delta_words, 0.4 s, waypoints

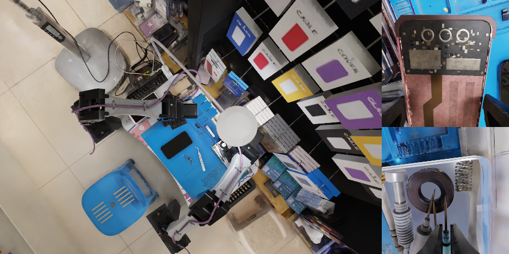R 183 1164 -45, -11 99 2, 87 9 48, 6. L -67 1110 111, 4 100 2, 42 0 -91, 67. Camera 1195, 0 100 5, 100 0 0

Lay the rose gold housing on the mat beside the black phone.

R left 3 up 48 near 2 tipaway 2 cw 3 tipright 2 close 5 L left 26 down 20 near 35 ccw 4 tipright 1 close 5
